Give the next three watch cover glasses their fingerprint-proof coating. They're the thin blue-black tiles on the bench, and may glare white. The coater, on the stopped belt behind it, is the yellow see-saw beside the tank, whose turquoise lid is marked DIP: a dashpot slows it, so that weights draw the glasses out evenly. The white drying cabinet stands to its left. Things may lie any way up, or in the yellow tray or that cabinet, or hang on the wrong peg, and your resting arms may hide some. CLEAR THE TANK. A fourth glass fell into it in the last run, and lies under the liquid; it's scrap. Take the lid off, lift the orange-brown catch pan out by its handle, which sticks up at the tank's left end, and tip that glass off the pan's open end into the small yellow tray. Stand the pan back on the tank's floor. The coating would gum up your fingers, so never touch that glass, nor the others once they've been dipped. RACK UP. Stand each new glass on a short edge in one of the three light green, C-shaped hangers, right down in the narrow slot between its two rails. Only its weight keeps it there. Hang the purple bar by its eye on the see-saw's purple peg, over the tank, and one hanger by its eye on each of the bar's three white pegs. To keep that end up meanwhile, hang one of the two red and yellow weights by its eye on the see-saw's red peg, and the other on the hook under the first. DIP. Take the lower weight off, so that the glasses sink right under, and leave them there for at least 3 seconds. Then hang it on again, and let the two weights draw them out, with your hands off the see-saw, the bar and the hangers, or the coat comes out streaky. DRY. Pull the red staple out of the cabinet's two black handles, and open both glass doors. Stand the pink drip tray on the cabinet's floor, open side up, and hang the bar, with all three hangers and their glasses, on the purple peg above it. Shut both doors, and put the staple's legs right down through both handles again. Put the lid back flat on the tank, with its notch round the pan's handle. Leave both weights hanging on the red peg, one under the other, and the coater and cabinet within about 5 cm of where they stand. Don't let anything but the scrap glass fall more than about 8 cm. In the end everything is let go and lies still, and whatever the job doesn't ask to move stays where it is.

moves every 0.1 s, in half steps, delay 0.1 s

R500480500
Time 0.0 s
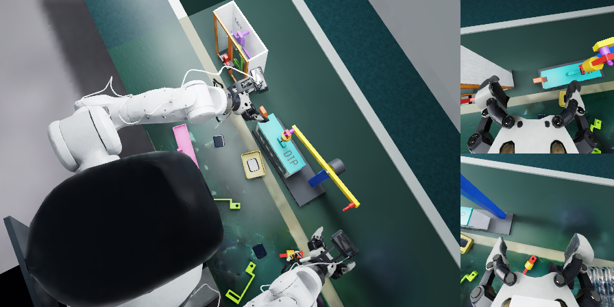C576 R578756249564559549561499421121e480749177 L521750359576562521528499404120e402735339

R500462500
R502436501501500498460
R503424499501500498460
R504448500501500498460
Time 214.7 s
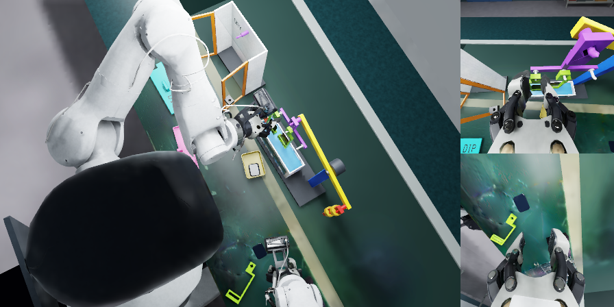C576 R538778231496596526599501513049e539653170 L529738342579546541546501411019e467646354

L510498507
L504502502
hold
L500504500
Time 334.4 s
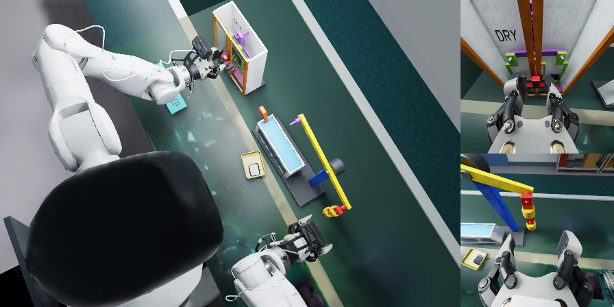C576 R566751260580534550553501415090e548668189 L490766404585522548549502413034e391693367

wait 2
L476494485
L451488469
L435500464498502505525
L432512467496502509525
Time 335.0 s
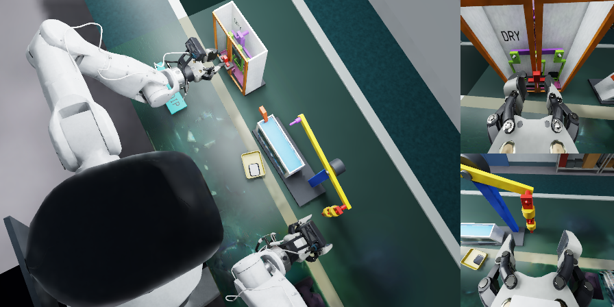C576 R566751260580534550553501415090e548668189 L484764401585521548549502413039e391689368

L430516470493502510515
L456510480495502506500
L457518487495502511500
L443528489491500516500
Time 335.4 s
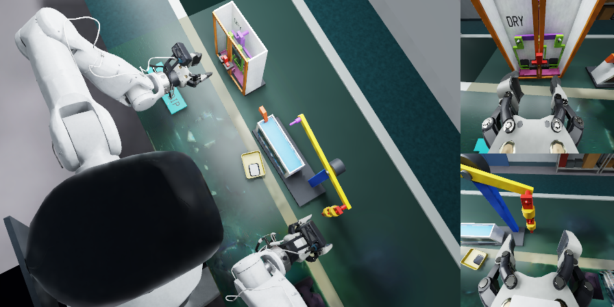C576 R566751260580534550553501415090e548668189 L473766396584527547548501412059e391680369

L431536488489500519500
L454524490492502512500
L453522492492502512500
L442528491491500516500
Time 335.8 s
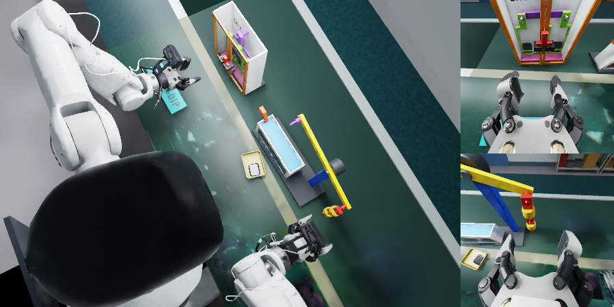C576 R566751260580534550553501415090e548668189 L463771394581538544548500412059e393674370

L431534488489500519500
L453522492492502512500
L452522494494502513500e521484507
L440528492491500516500e524484509
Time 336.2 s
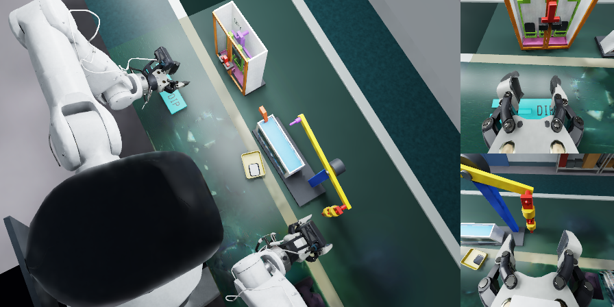C576 R566751260580534550553501415090e548668189 L452775393577549541547499412059e395669371

L432534489489502519500
L452524494494502513500
L460520495495500511500
L461518493493500510500
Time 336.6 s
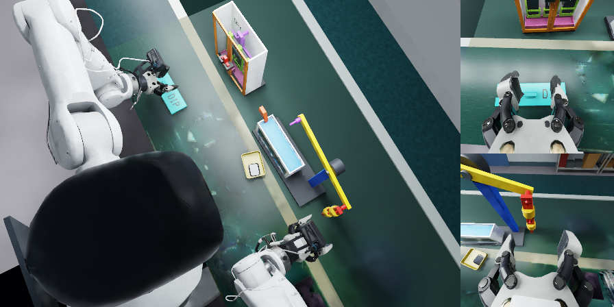C576 R566751260580534550553501415090e548668189 L442780391572558537547499411059e398667372

L464516497496500509500
L470514499497500507500
L477512498497500507500
L481510498498500505500
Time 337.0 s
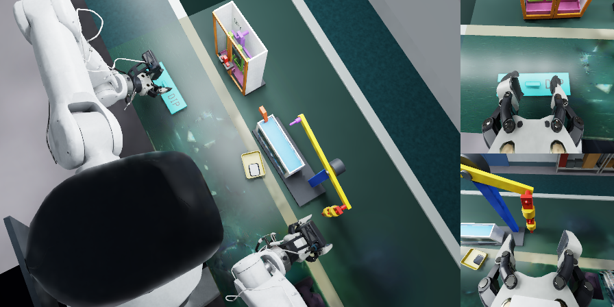C576 R566751260580534550553501415090e548668189 L436783390569563535547498412059e398667372

L483506499498500504500
L483508499498500505500
L483508499
L485506500498502504500
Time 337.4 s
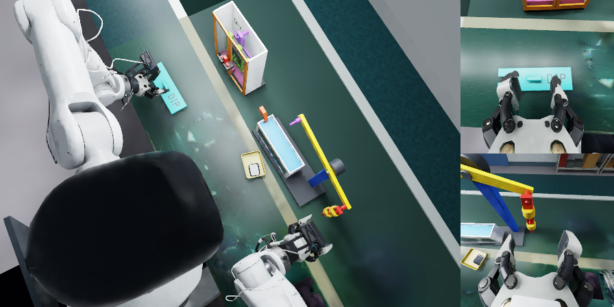C576 R566751260580534550553501415090e548668189 L433784390567566534547498412059e398667372

L487504499
L494502499
hold
hold
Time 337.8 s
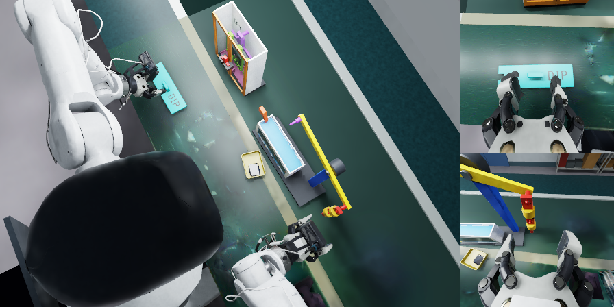C576 R566751260580534550553501415090e548668189 L431785390567567533546498411059e398667372

hold
L503514508499500502500
L508524512
L512522512498498499500
L511518509
L510514507
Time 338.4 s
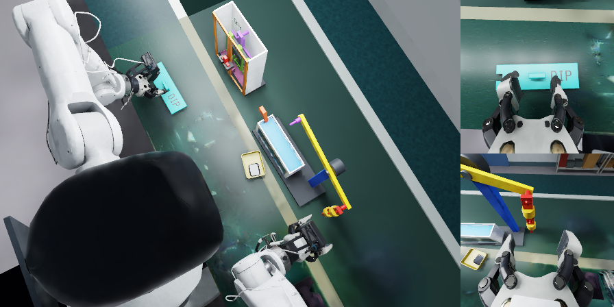C576 R566751260580534550553501415090e548668189 L432789391565568532546498411059e396670371

L510512507
L508506506
L508508506
L509510504
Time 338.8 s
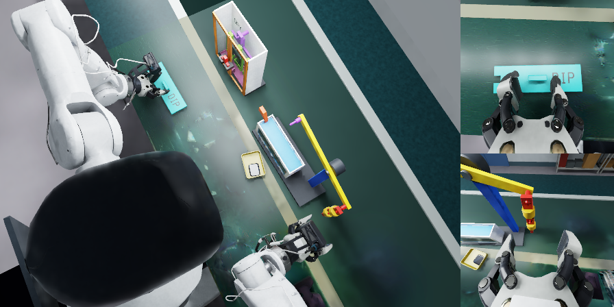C576 R566751260580534550553501415090e548668189 L433791392565568532546498411059e394672371

L509512504500500500500
L507508503
L505502504500500500492
L505498504500500500492
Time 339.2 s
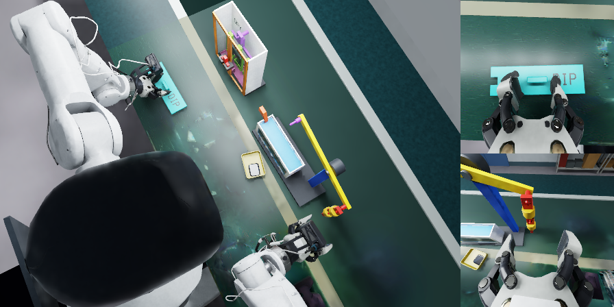C576 R566751260580534550553501415090e548668189 L434793392565569532546497411057e392674370

L505498502501500498484
L504498502501500498484
L504498502500498500484
L504498502500498500484
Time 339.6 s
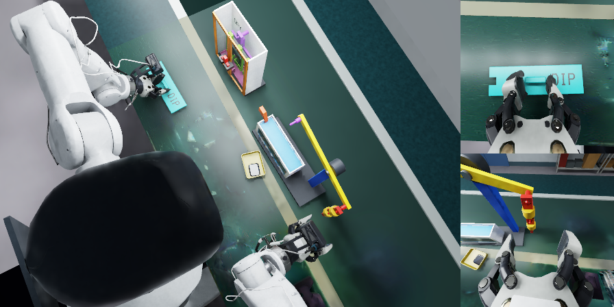C576 R566751260580534550553501415090e548668189 L434793393565569532546497411041e392674370

L503498499500500500492
L502500501500500500492
L502500501500500500492
hold
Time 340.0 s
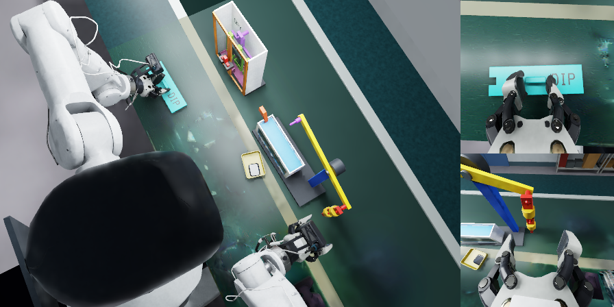C576 R566751260580534550553501415090e548668189 L434793393565569532547497412040e393673370

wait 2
L503474497
L505446494
L524450476
L538470456
L546476453
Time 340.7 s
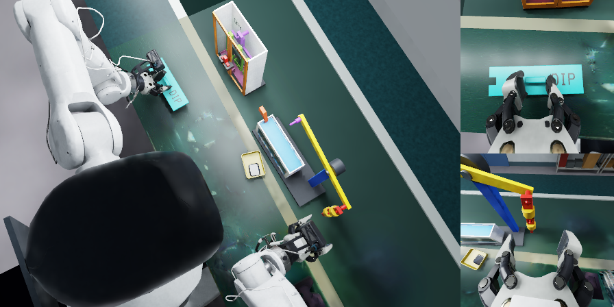C576 R566751260580534550553501415090e548668189 L438785390565569533547498412040e399666372

L551480455
L555486452
L558486450e509504504
L536490468e509504504
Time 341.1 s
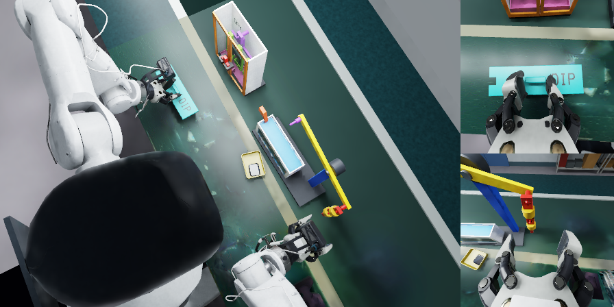C576 R566751260580534550553501415090e548668189 L448781381565569533547498412040e400664372

L534494465
L541492459
L557486447
L536490468
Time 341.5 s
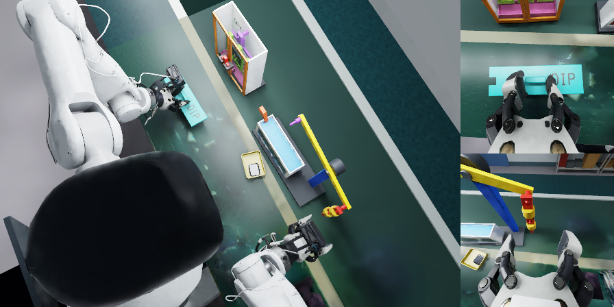C576 R566751260580534550553501415090e548668189 L456780374564569533547499412040e400666373

L536490468
L546490462
L561484449
L538490469
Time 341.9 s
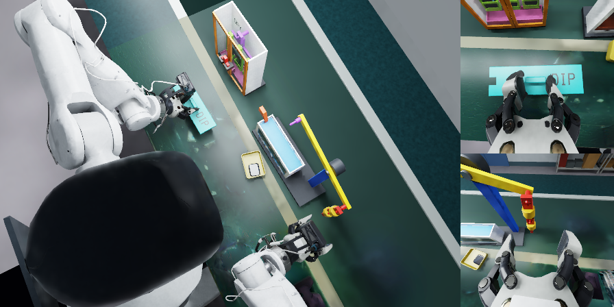C576 R566751260580534550553501415090e548668189 L464778367564569533546499411040e395672371

L536490470
L546490462
L560482450e440598453
L537486471e461564465
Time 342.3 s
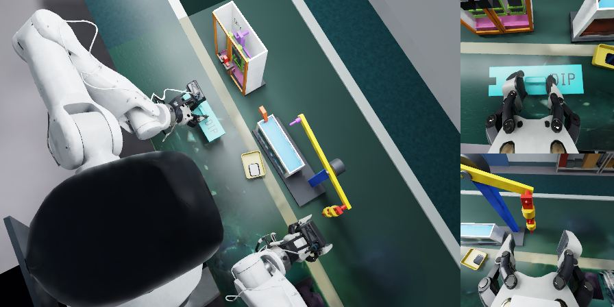C576 R566751260580534550553501415090e548668189 L473776359564570532546499411040e388683367

L535488472
L544492461
L562486447
L539488467
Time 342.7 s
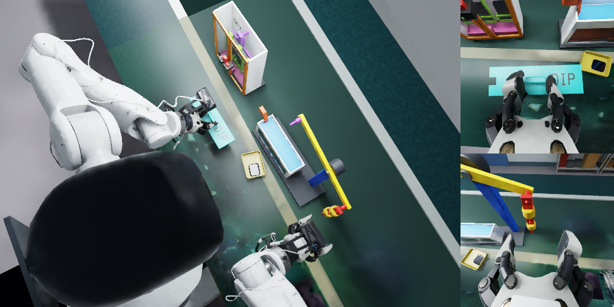C576 R566751260580534550553501415090e548668189 L481774352564569533547499412040e384697361

L539488467e510554478
L545490459e518574471
L557488447
L537490466
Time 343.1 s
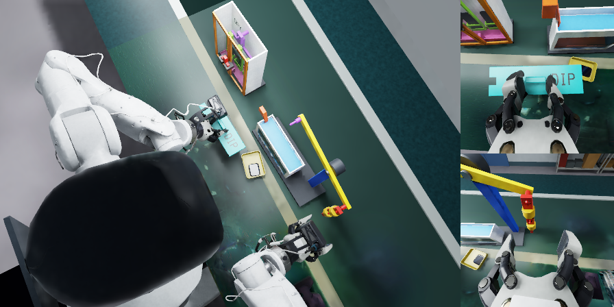C576 R566751260580534550553501415090e548668189 L490772345564569533547499412040e387710356

L535492467e516558461
L544492461e528574449
L557488447
L536492468
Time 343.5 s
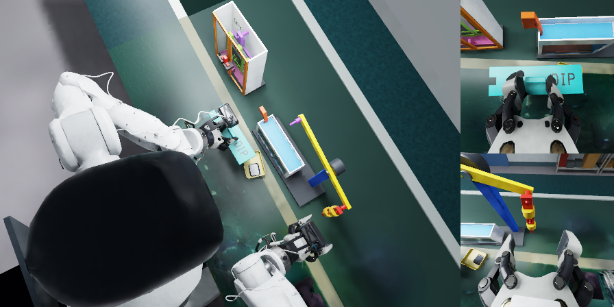C576 R566751260580534550553501415090e548668189 L498770338565569533547499412040e392723348

L537492466e530544463
L545492459e543556449
L557488447498500499490
L537492466
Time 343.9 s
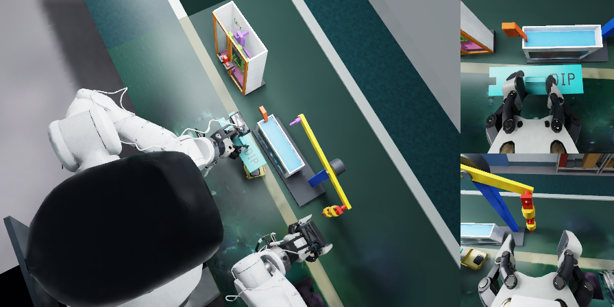C576 R566751260580534550553501415090e548668189 L507768330564569533547498412040e400733340

L537490466e530536448
L544490461e536544426
L545492455
L534496469
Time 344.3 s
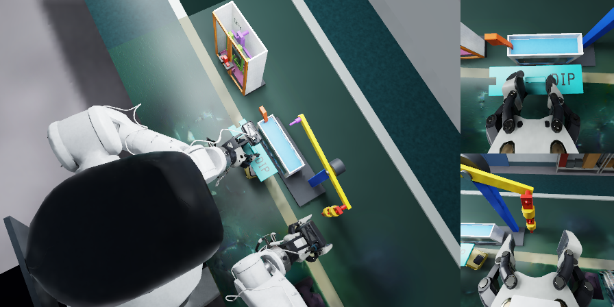C576 R566751260580534550553501415090e548668189 L515766323565569533547498412040e408740331

L532498482e520522446
L533500491e515522434
L527504495
L522504499
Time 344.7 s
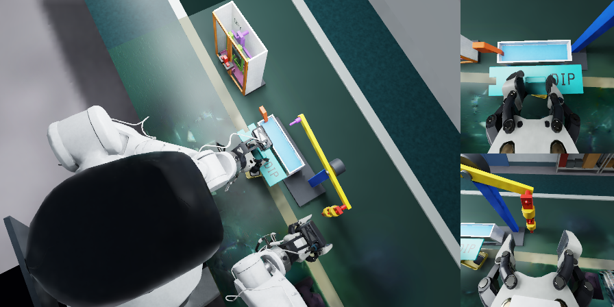C576 R566751260580534550553501415090e548668189 L522766320565569533546498411040e414744321

L521500498e509510456
L517500497e504510447
L511504494
L512504499
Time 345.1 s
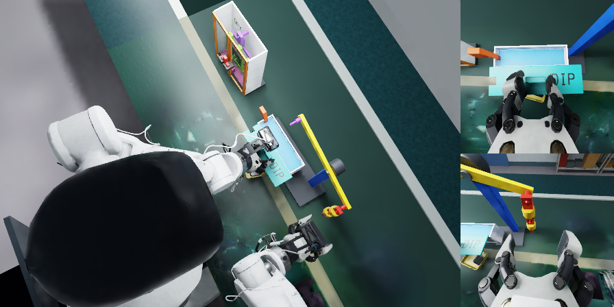C576 R566751260580534550553501415090e548668189 L526766319565569533547498412040e416746314

L516500499e511504472
L513500500e506504468
L503502497
hold
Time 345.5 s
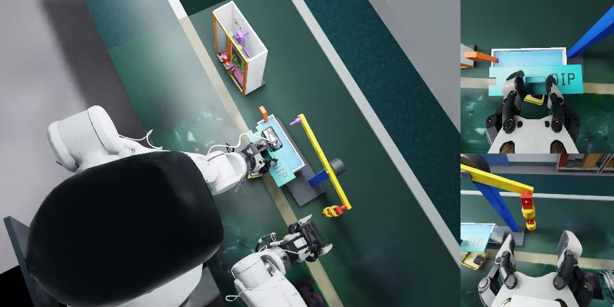C576 R566751260580534550553501415090e548668189 L528766320565569533547498412040e418746311

hold
hold
L523502513502502496490
L547504528502502492490
L553504537502500490490
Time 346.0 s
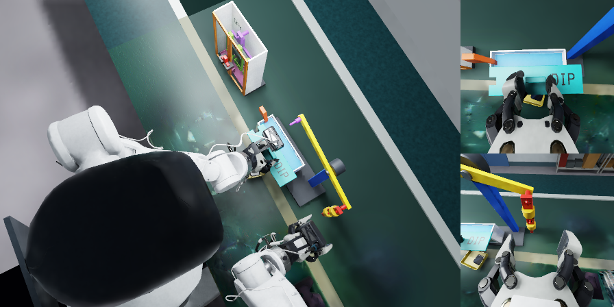C576 R566751260580534550553501415090e548668189 L531767321566567532546497411040e419746310

L548502535502500490490
L531502523502500495490
L513504526502500495490
L504504526502502495490
